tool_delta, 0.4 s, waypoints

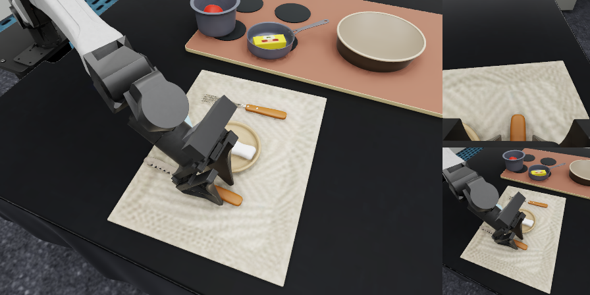R -7 452 228, 73 58 -36, -45 0 -89, 40. Camera 468, -1 82 58, 100 2 0

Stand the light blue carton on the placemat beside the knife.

R560500412508499493499
